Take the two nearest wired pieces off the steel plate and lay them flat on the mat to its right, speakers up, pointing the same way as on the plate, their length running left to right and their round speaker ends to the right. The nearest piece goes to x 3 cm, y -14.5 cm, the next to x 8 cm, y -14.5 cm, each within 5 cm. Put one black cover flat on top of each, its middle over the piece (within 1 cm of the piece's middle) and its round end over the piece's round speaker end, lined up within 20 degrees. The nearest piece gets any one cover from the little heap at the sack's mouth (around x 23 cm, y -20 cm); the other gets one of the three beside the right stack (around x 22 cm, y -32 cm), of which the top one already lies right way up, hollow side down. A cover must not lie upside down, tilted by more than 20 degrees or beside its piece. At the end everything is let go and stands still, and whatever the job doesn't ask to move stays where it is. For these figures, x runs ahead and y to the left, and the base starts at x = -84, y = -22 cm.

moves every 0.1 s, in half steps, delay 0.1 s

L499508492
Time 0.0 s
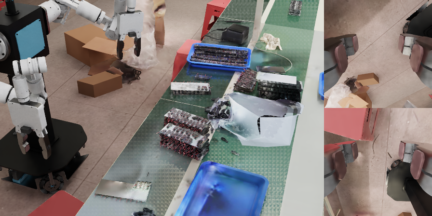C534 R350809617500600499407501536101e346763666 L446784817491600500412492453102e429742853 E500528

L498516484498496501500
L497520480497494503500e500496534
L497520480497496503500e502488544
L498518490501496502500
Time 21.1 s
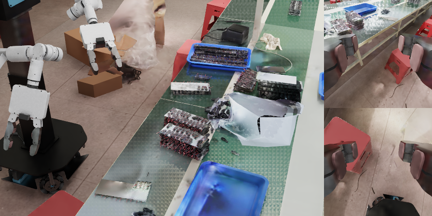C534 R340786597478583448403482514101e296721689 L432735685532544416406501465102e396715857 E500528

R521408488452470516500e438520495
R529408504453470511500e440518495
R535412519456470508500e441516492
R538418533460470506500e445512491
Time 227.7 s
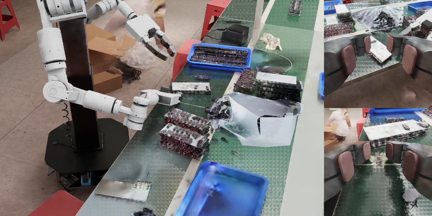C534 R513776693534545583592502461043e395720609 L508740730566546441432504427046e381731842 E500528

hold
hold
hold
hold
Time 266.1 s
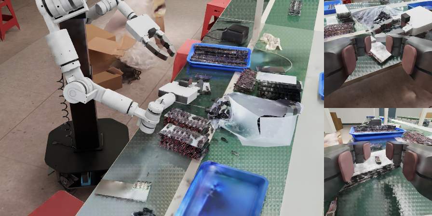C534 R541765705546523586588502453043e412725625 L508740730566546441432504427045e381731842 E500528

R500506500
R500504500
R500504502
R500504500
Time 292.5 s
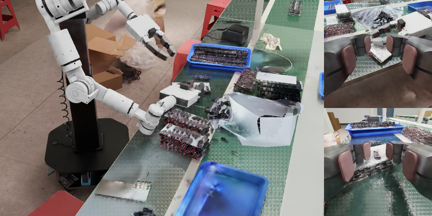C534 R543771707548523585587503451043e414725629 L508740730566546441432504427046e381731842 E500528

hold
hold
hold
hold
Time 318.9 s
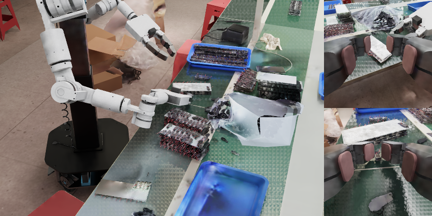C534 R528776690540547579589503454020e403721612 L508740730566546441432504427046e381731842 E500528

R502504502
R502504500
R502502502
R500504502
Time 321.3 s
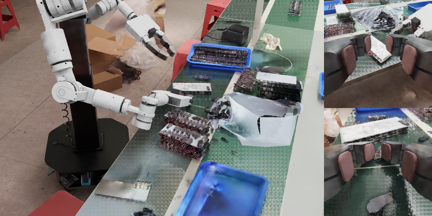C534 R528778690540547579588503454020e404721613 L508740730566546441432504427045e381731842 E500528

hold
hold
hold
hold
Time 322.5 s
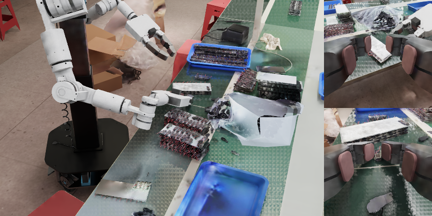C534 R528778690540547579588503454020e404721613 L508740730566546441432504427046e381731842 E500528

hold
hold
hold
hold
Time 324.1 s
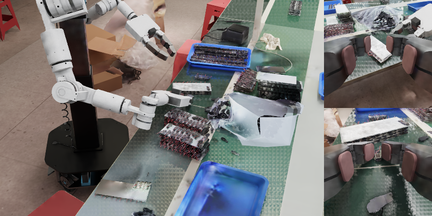C534 R528778690540547579588503454020e404721613 L508740730566546441432504427047e381731842 E500528

hold
hold
hold
hold
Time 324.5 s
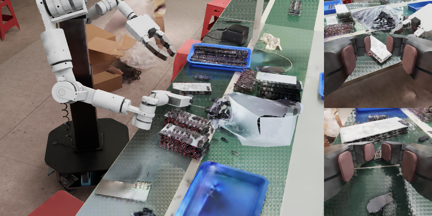C534 R528778690540547579588503454020e404721613 L508740730566546441432504427047e381731842 E500528

hold
hold
hold
hold
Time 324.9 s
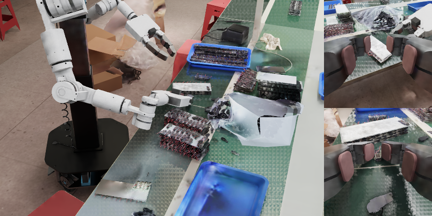C534 R528778690540547579588503454020e404721613 L508740730566546441432504427048e381731842 E500528

hold
R500498498498498500524
R501498496498498500524
R502498496500500500508
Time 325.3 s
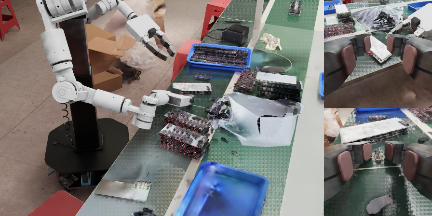C534 R529778690540547579589502454038e404721613 L508740730566546441432504427048e381731842 E500528

R501498496
R497490496500500500505
R495484495
R496490498
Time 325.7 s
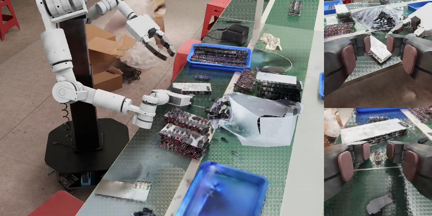C534 R528777690540547579589502454047e404721612 L508740730566546441432504427048e381731842 E500528

hold
hold
hold
hold
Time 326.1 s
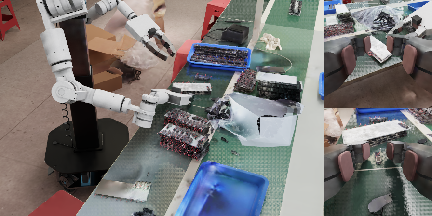C534 R528776690540547579589502454047e404721612 L508740730566546441432504427047e381731842 E500528

hold
hold
hold
hold
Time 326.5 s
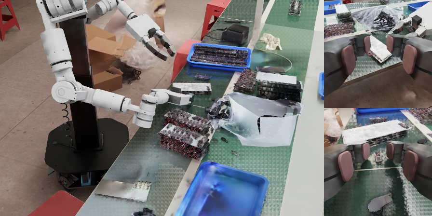C534 R528776690539547579589502454047e404721612 L508740730566546441432504427047e381731842 E500528

hold
hold
hold
hold
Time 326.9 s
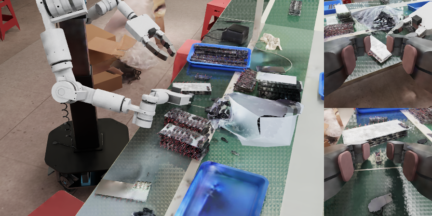C534 R528776690539547579589502454047e404721612 L508740730566546441432504427047e381731842 E500528

hold
hold
hold
hold
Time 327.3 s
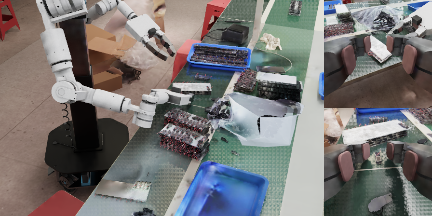C534 R528776690539547579589502454047e404721612 L508740730566546441432504427046e381731842 E500528

hold
hold
hold
hold
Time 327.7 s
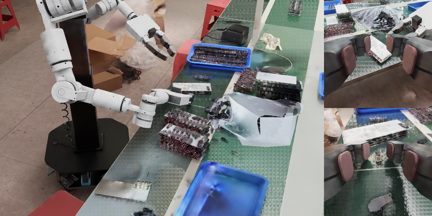C534 R528776690539547579589502454047e404721612 L508740730566546441432504427046e381731842 E500528

hold
hold
hold
hold
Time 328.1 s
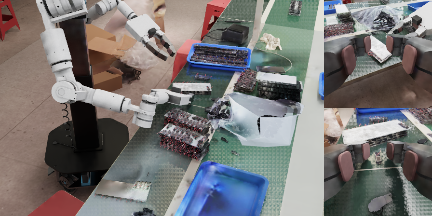C534 R528776690539547579589502454047e404721612 L508740730566546441432504427046e381731842 E500528

hold
hold
hold
hold
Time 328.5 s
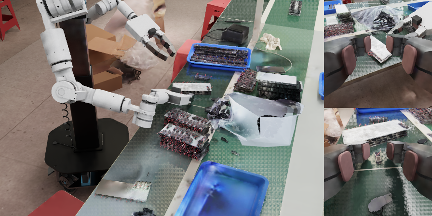C534 R528776690539547579589502454047e404721612 L508740730566546441432504427046e381731842 E500528

hold
hold
hold
hold
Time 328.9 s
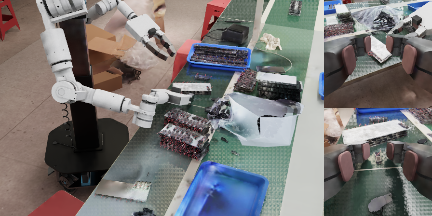C534 R528776690539547579589502454047e404721612 L508740730566546441432504427045e381731842 E500528

hold
hold
hold
hold
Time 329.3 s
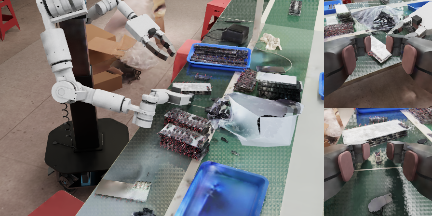C534 R528776690539547579589502454047e404721612 L508740730566546441432504427045e381731842 E500528

hold
hold
hold
hold
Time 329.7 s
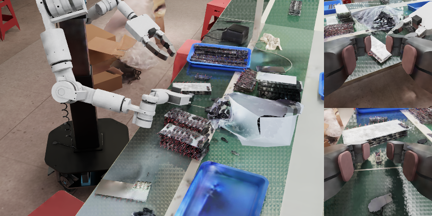C534 R528776690539547579589502454047e404721612 L508740730566546441432504427045e381731842 E500528

hold
hold
hold
hold
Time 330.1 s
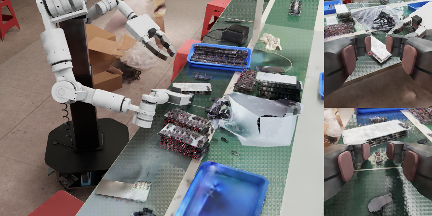C534 R528776690539547579589502454047e404721612 L508740730566546441432504427045e381731842 E500528

hold
hold
hold
hold
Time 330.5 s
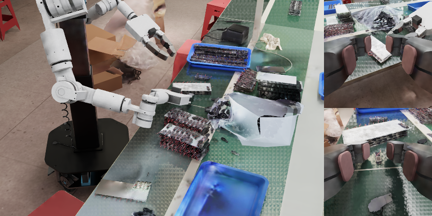C534 R528776690539547579589502454047e404721612 L508740730566546441432504427044e381731842 E500528

hold
hold
hold
hold
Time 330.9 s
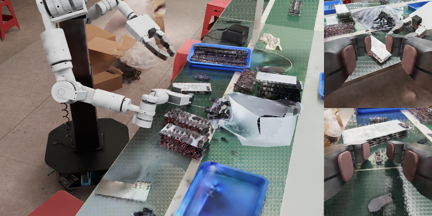C534 R528776690539547579589502454047e404721612 L508740730566546441432504427046e381731842 E500528

hold
hold
hold
hold
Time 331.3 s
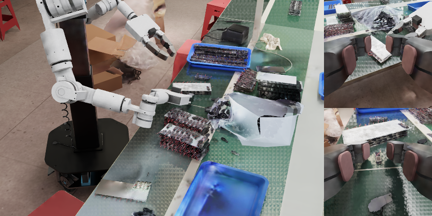C534 R528776690539547579589502454047e404721612 L508740730566546441432504427046e381731842 E500528

hold
hold
hold
hold
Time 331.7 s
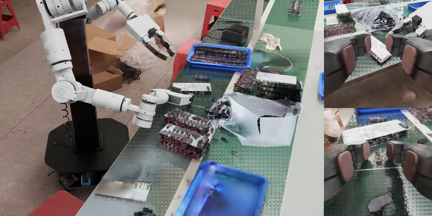C534 R528776690539547579589502454047e404721612 L508740730566546441432504427045e381731842 E500528

hold
hold
hold
hold
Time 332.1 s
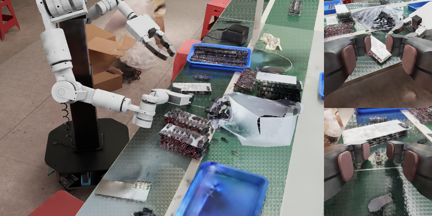C534 R528776690539547579589502454047e404721612 L508740730566546441432504427047e381731842 E500528

hold
hold
hold
hold
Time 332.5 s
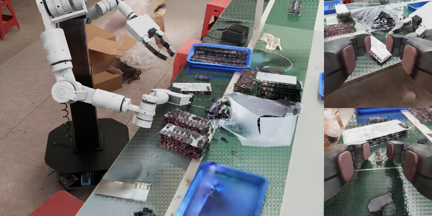C534 R528776690539547579589502454047e404721612 L508740730566546441432504427047e381731842 E500528

hold
hold
hold
hold
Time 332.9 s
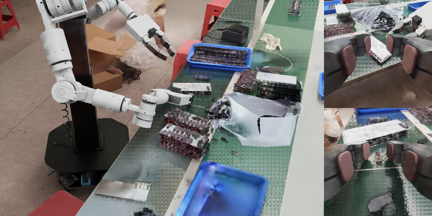C534 R528776690539547579589502454047e404721612 L508740730566546441432504427047e381731842 E500528

hold
hold
hold
hold
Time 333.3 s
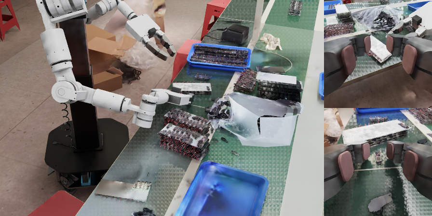C534 R528776690539547579589502454047e404721612 L508740730566546441432504427047e381731842 E500528

hold
hold
hold
hold
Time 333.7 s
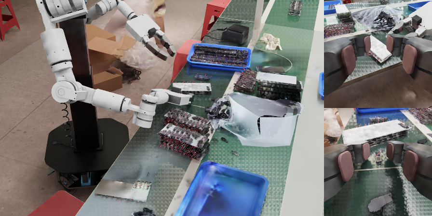C534 R528776690539547579589502454047e404721612 L508740730566546441432504427048e381731842 E500528

hold
hold
hold
hold
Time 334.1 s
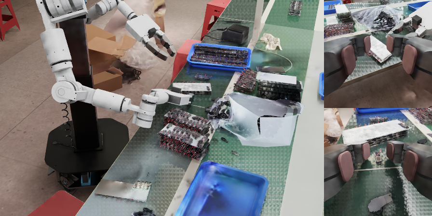C534 R528776690539547579589502454047e404721612 L508740730566546441432504427048e381731842 E500528

hold
hold
hold
hold
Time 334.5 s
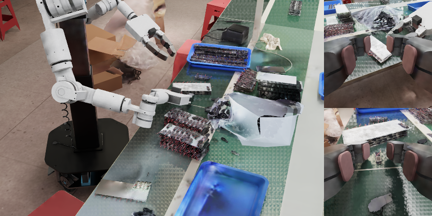C534 R528776690539547579589502454047e404721612 L508740730566546441432504427048e381731842 E500528

hold
hold
hold
hold
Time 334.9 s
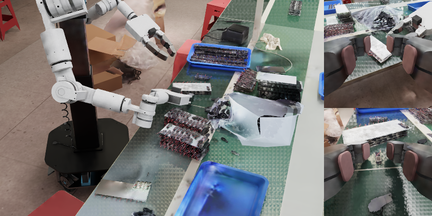C534 R528776690539547579589502454047e404721612 L508740730566546441432504427047e381731842 E500528

hold
hold
hold
hold
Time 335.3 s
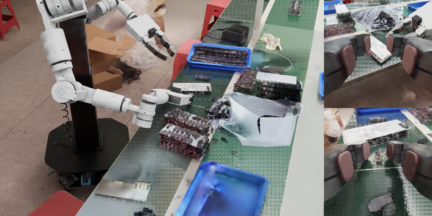C534 R528776690539547579589502454047e404721612 L508740730566546441432504427047e381731842 E500528

hold
hold
hold
hold
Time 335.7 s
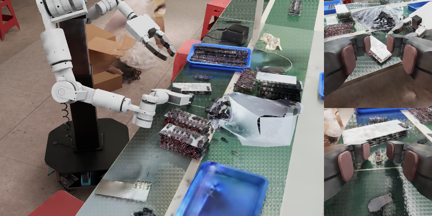C534 R528776690539547579589502454047e404721612 L508740730566546441432504427048e381731842 E500528

hold
hold
hold
hold
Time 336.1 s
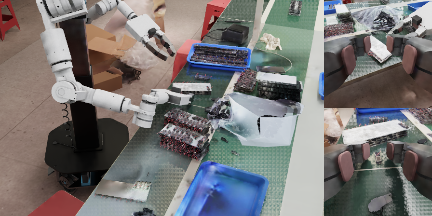C534 R528776690539547579589502454047e404721612 L508740730566546441432504427047e381731842 E500528

hold
hold
hold
hold
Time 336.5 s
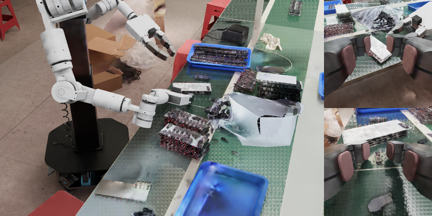C534 R528776690539547579589502454047e404721612 L508740730566546441432504427046e381731842 E500528

hold
hold
hold
hold
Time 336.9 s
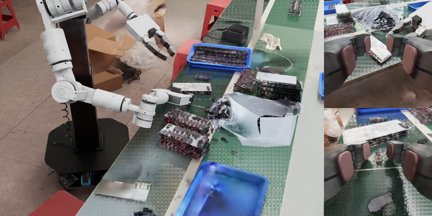C534 R528776690539547579589502454047e404721612 L508740730566546441432504427046e381731842 E500528

hold
hold
hold
hold
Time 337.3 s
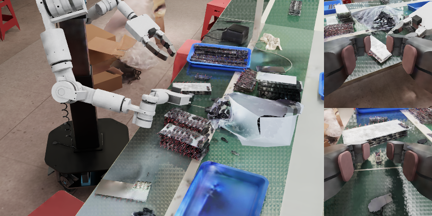C534 R528776690539547579589502454047e404721612 L508740730566546441432504427046e381731842 E500528

hold
hold
hold
hold
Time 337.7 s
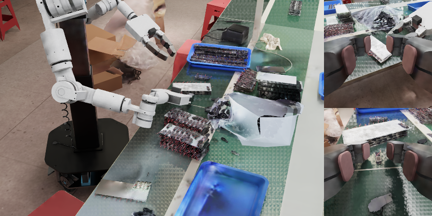C534 R528776690539547579589502454047e404721612 L508740730566546441432504427046e381731842 E500528

hold
hold
hold
hold
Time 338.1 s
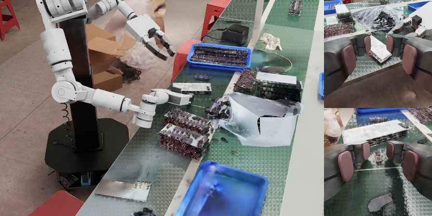C534 R528776690539547579589502454047e404721612 L508740730566546441432504427046e381731842 E500528

hold
hold
hold
hold
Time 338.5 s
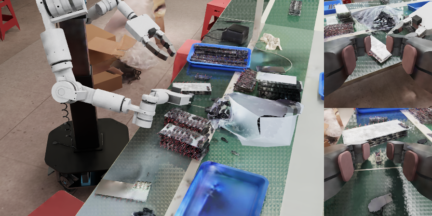C534 R528776690539547579589502454047e404721612 L508740730566546441432504427045e381731842 E500528

hold
hold
hold
hold
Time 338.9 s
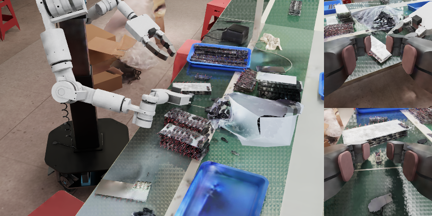C534 R528776690539547579589502454047e404721612 L508740730566546441432504427045e381731842 E500528

hold
hold
hold
hold
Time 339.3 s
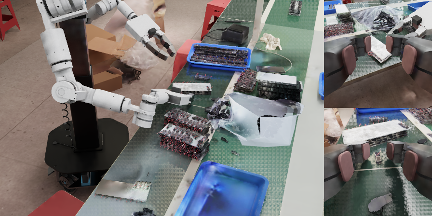C534 R528776690539547579589502454047e404721612 L508740730566546441432504427045e381731842 E500528

hold
hold
hold
hold
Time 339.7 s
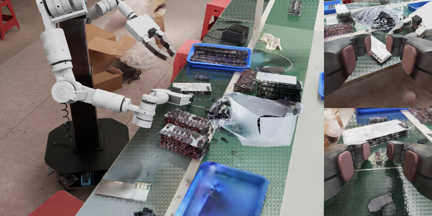C534 R528776690539547579589502454047e404721612 L508740730566546441432504427045e381731842 E500528

hold
hold
hold
hold
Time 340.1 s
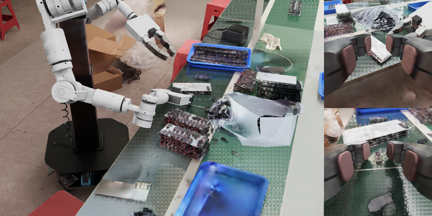C534 R528776690539547579589502454047e403721612 L508740730566546441432504427046e381731842 E500528

R496488499502510498500
R494476499504520499500
R488482498502518498500
R485486492502524496500
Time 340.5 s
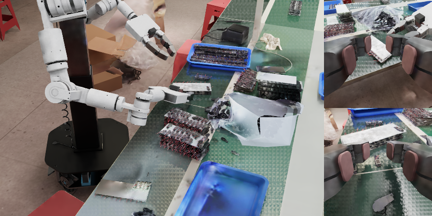C534 R528772689547545576585502447047e395721612 L508740731567546441432504426046e381731842 E500528

R482486486506532497500
R479496493504520499500
R481500489504518499500
R482496482504524497500
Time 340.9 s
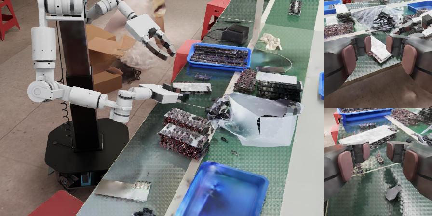C534 R525770686561542567573502432047e376722617 L508740730566546441432504427046e381731842 E500528

R480500485504522499500
R479500487504522499500
R482498482502526496500
R478502485502524496500
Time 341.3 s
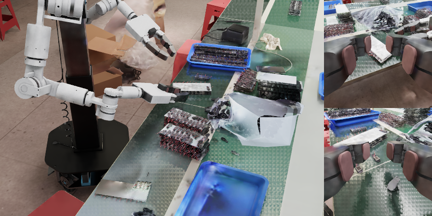C534 R523769683573538557561502420047e361720626 L508740730566546441432504426046e381731842 E500528

R480500483504522497500
R480500481504524497500
R480500483504524497500
R480504483504524499500
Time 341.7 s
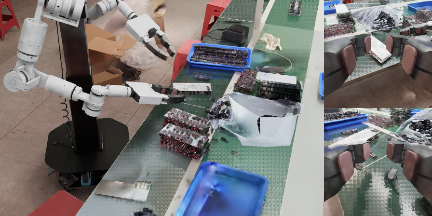C534 R519768678583535544546501411047e348717641 L508740730566546441432504427047e381731842 E500528

R482506482502524496500
R484504486502522496500e469476601
R489504493504516499500
R491506491502514498500
